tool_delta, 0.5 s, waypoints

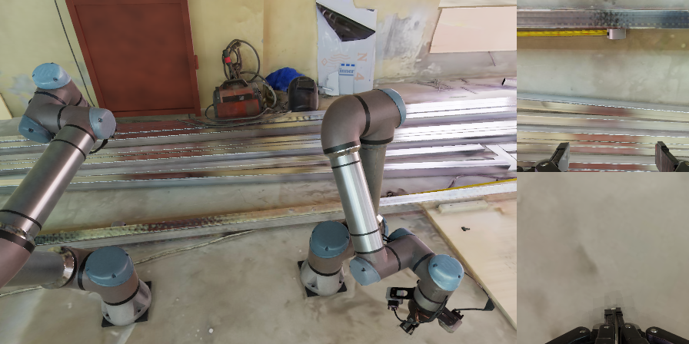R 458 981 469, 0 100 1, -82 0 -57, 4. L -540 583 927, -5 88 47, -99 2 -14, 88. Camera 1003, 0 62 78, 100 0 0

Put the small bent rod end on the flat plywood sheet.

R501500466500501500496
